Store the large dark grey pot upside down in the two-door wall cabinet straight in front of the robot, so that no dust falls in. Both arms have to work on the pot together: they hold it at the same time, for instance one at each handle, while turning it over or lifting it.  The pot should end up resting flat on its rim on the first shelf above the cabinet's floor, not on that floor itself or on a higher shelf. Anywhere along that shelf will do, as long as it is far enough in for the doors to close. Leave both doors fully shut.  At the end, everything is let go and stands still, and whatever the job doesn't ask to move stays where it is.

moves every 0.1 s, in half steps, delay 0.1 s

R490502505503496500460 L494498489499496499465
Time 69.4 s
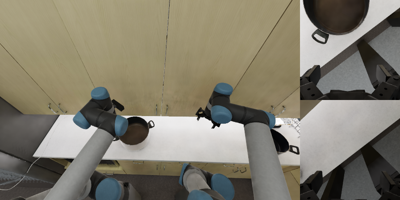C546 R584670355500600497575498434085 L437669354500600499576499435085

R481502509507492498460 L489498479498490496465
R472504513510486498460 L483496468495486493465
R467506516513484498490 L478496461494482492490
R463508517514482497470 L475498456494480492477
R464508516513482498485 L477500457494482492493
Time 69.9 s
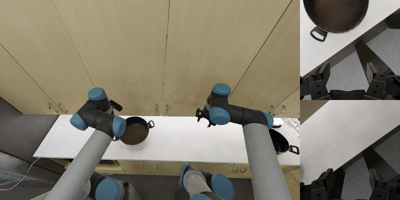C546 R581670357501600500577499437050 L436668352503600498579497439053

R462508514513482498495 L478500456494480492500
R461508516513482498495 L477502454494480492500
R460508515514482497500 L477502454494480492500
R458508516514482497500 L475502453494480492500
R458510516514482497500 L477500452494480492500
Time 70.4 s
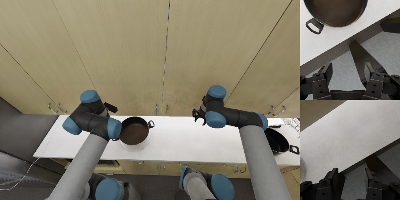C546 R576671359502600508583502444040 L432667346508600496584492447050

R461508513513482498500 L477500454494480492500
R461508513513482498500 L478500453493480493500
R461508513513482498500 L478502453494480495500
R460508515514482497500 L477502452494480495500
R458510516515482498500 L477502452494480495500
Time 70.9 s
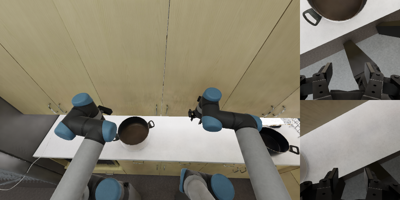C546 R570671362503599515588505452040 L429666339512599495589487456050

R457510515515482498500 L477502452493478493500
R461508513513482498500 L480502454493480493500
R459508512513482498500 L480502454494480495500
R459508512514482497500 L480502454494480495500
R458508513515482498500 L478502453495478493500
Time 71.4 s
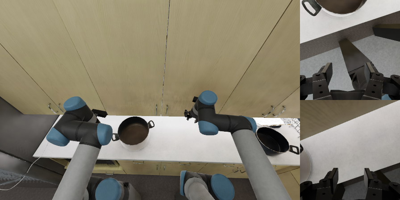C546 R565672365503597523592507461040 L426666333516599494593483466050

R457508515515482498500 L479502451495478493500
R457508515515482498500 L478502450495478493500
R461508513513484498500 L480502454494480495500
R459508512513484498500 L481502453494480495500
R459508512514482497500 L481502453496478496500
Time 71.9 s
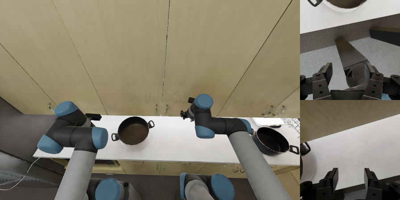C546 R559673367501595531595509470040 L423665327519598495595480477050

R458510513515482498500 L481502453496478496500
R457510515515482498500 L482502451496478496500
R455510513515482498500 L481502450496478496500
R459510512513484498500 L484502455494480497500
R459508512514484497500 L482502454494478497500
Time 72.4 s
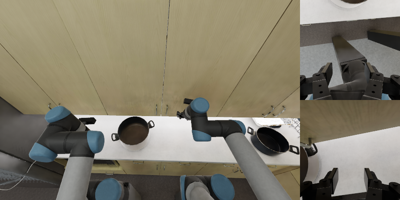C546 R553673370500592539597509479040 L420665320522597495597478488050

R459508512514484497500 L482502454494478497500
R457508512515482498500 L482502454494478497500
R457510512515482498500 L482502451496476496500
R454510512515482498500 L482502451496476496500
R461510510513484498500 L485504457496480496500
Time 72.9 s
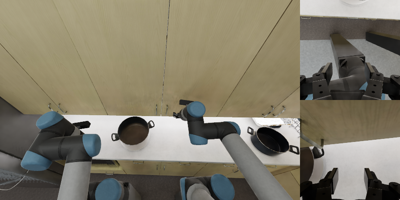C546 R546673372497588547599510488040 L417664314524597496597476499050

R459508509515484498500 L485504457496480499500
R459508509515484498500 L487504455496478499500
R458508510515484498500 L487504452496478499500
R455508511517482496500 L485502451496476499500
R454508512517482496500 L484502450496476499500
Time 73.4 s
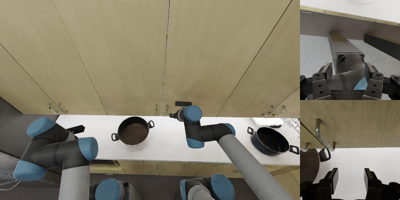C546 R540674374494584554600509497040 L414664308525597498596476510050

R461508510514486497500 L487502458496480499500
R459508509515486498500 L488502457496480499500
R459508509515486498500 L488502457497478500500
R457508509517484499500 L488502454497478500500
R454508509517482499500 L487502452497476500500
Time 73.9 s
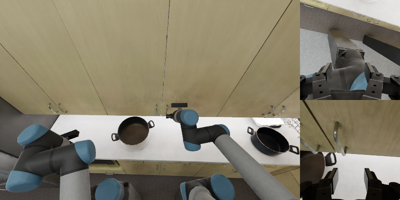C546 R534674376490579560600508506040 L412663302525597499595475521050

R452508508518482498500 L485502451496474502500
R462508506514486499500 L488504459496480502500
R461508505515486498500 L488502459496480502500
R459508506515486498500 L490502458496480502500
R456506506515486498500 L488502457496478502500
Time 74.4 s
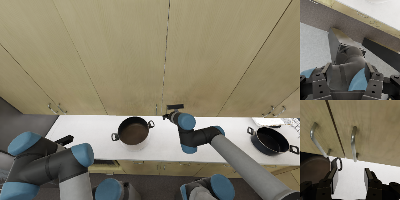C546 R528674378485573566599507514040 L410663296525597501592476533050

R454506506518484498500 L488500454497476503500
R451506506518484498500 L487500452497476503500
R461506505514486499500 L491500462497480503500
R461508505515486498500 L491500462497480503500
R461506505515486498500 L493500461497480503500
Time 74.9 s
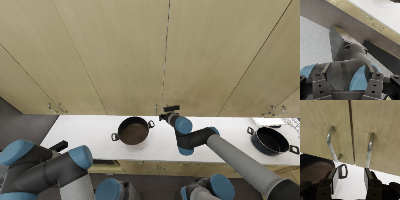C546 R521674379481567572597504522040 L408663289523597502587478543050

R456506503517486499500 L490498458496478504500
R453506504520484499500 L489498455497476506500
R452506505520484499500 L489498452497476506500
R462506503514488499500 L491498462499480504500
R473506500510492498500 L493498464499480504500
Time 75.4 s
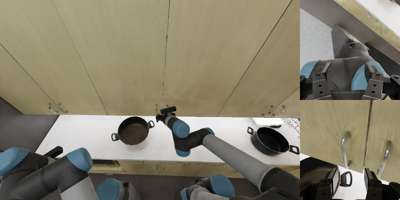C546 R515674381475560576595501530040 L407663284521598504583480553050

R484508499506496500500 L493498464496480504500
R491508498 L493498464496480504500
R497508497 L494498462496480504500
R498506496 L493498464497482506500
R500506497 L494500465497482506500
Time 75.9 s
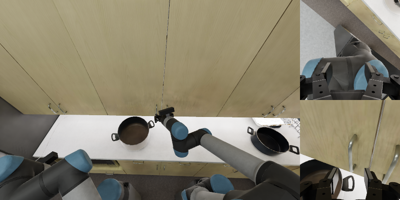C546 R512674381474557578595500532040 L405663278518598504577483562050

R500504497 L494500471499486504500
L496500472499486504500
L498500476497488503500
L496500478497488503500
L498500479497490503500
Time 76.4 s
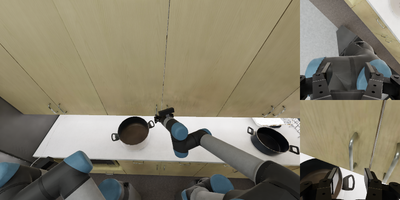C546 R512675381474557578595500532040 L404662274515599505572485567050

L498500479497490503500
L498500482497490503500
L499500483499492501500
L498500485499492501500
L499500486499494501500
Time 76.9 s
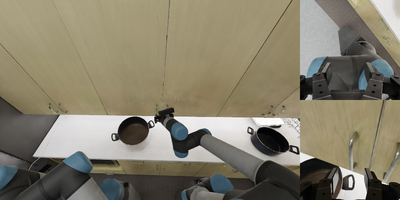C546 R512675381474557578595500532040 L404662272514599505569487571050

L499500486499494501500
L499500489
L499500489499494501500
L499500489
L499500489499494501500
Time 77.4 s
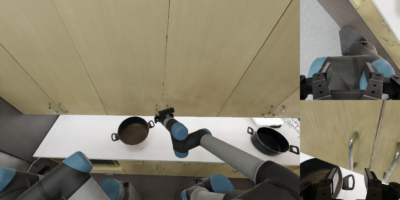C546 R512675380474557578595500532040 L404662270513599505567488573050

L499500489
L499500489500496503500
L499500489500496503500
L499500489
L498500490499496501500
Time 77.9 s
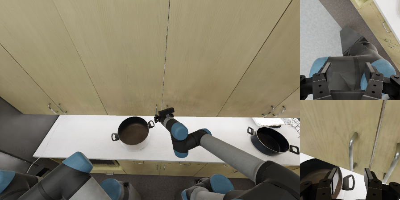C546 R512675381474557578595500532040 L403662269512599505565488575050

L500500492
L500500494
hold
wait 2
R496506510500500500492
R492512520500500500492
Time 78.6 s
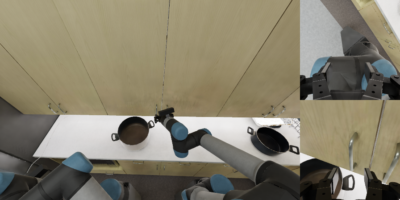C546 R512675381474557578595500532040 L403662268511599505564489576050

R488518527500500500492
R487520532
R487522532
R487520529
R488518525
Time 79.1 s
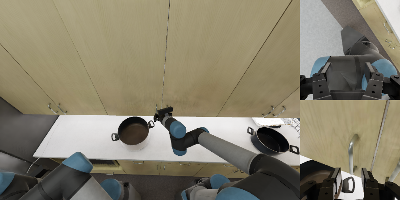C546 R511677384474557578595500532032 L403662268511599504564489576050

R490518523
R490518520
R491516519
R492516517
R491514516
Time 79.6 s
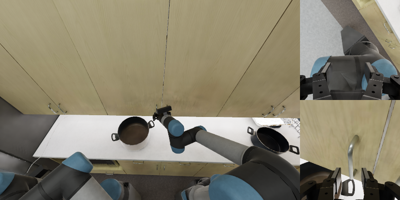C546 R509679388474557578595500532032 L403662268511599504564489576050

R492514515
R494512513
R493512510
R493510510
R495510509
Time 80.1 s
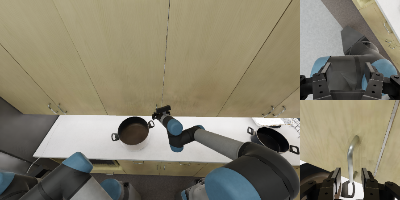C546 R509681390474557578595500532032 L403662268511599504564489576050

R495508509
R496508507
R495508506
R495508506
R495508506
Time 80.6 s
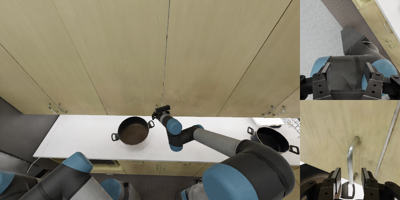C546 R508682391474557578595500532032 L403662268511599505564489576050

R496506504
R496506504
R496506504
R496506504
R495508506
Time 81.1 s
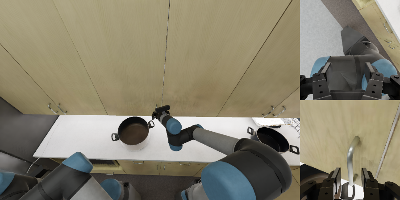C546 R508682392474557578595500532032 L403662268511599505564489576050

R495508506
R495508506
R496506504499498499468
R497504503499498499468
R497504500499498499468
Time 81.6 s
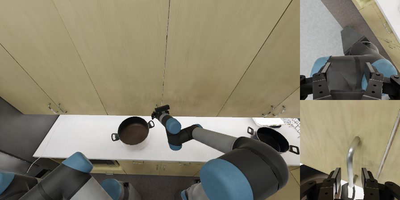C546 R507683393474557578595500532032 L403662268511599505564489576050

R497504500
R499504499500500500484
R500502497500500500493
R500502497500500500493
R500502497500500500493
R500502497
R500502497
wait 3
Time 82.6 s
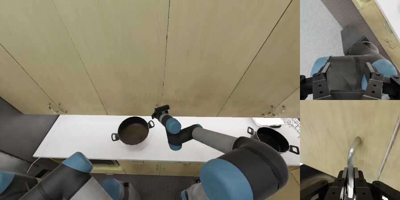C546 R507683393473557578595500533008 L403662268511599505564489576050

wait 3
R498502487
R496502475
R494502465
R492502458499502499493
R491502454
R491502451
R491502451
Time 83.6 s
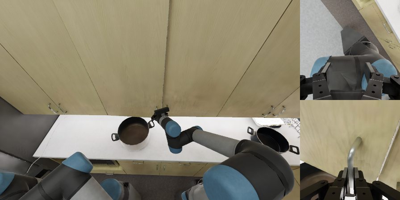C546 R506683388474557578595500532008 L403662268511599505564489576050

R491502459
R491502459499502501493
R490502458
R488502457
R488502454
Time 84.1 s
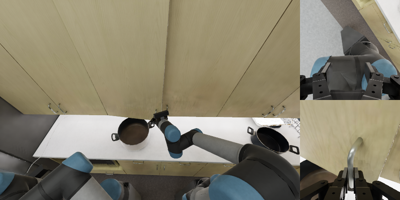C546 R505683382475557578595500531008 L403662268511599505564489576050

R487502452500502500493
R487502452
R485502451
R487502461
R487502461
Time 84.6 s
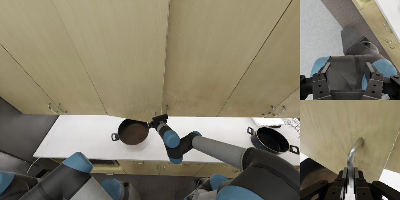C546 R503683375475557578595500530008 L403662268511599505564489576050

R487502461499502499493
R484502458
R482502457
R482502454499502499493
R482502454
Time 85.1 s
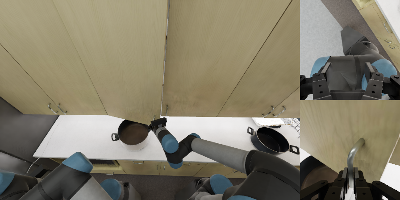C546 R501683369476557578596500529008 L403662268511599505564489576050

R481502456500502500493
R484502461
R486502465
R486502468
R486502471
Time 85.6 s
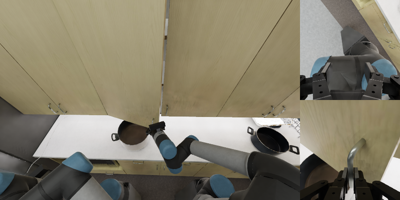C546 R498683363477557579596500529008 L403662268511599505564489576050

R487502472499502499493
R488502475
R488502478
R489502479
R489502482
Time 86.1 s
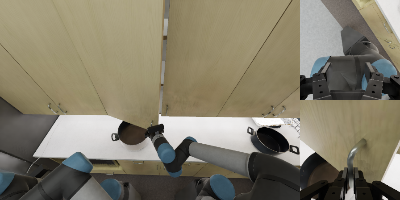C546 R496683359477557579596500528008 L403662268511599505564489576050

R491502483
R492502485
R494502486
R492502488
R494502489
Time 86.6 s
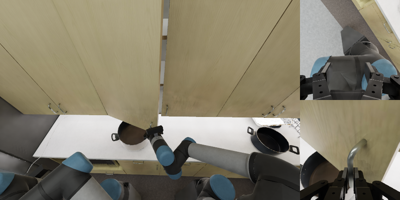C546 R495683356477557579596500528008 L403662268511599505564489576050

R495502490
R497502492500502500493
R495502493
R495502493
R497502494
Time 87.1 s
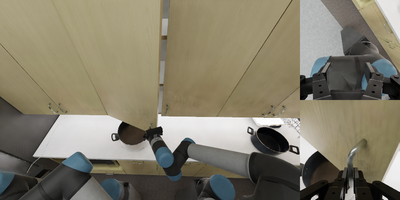C546 R494683354477557579596500527008 L403662268511599505564489576050

R497502494
R497502494
R497502494
R497502494
R497502494
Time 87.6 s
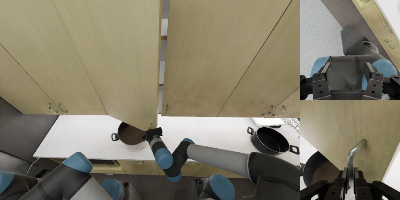C546 R493683353478557579596500527008 L403662268511599505564489576050

R497502494
R498502496
hold
hold
hold
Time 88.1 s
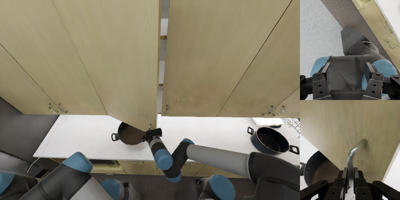C546 R493683352477557579596500527008 L403662268511599505564489576050

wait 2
R501502501499502499516
R501502501499502499516
R501502501499502499516
R501502501499500499516
R500500500500500500507
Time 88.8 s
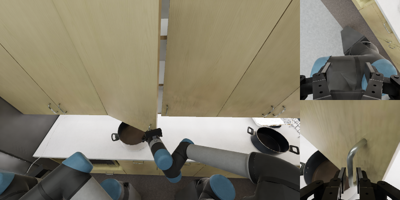C546 R493683352478557579596500527021 L403662268511599505564489576050

hold
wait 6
R501492490
R502486480
R504480471501502501500
R504476466
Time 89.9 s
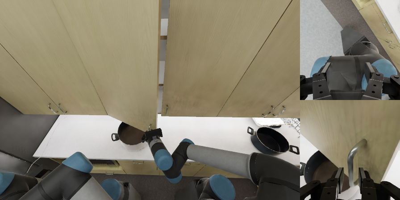C546 R493682352478557579596500527024 L403662268511599505564489576050

R517486472496498496500
R526494480491492492500
R538504488487486485500
R541508494485484484500
R545514498484480482500
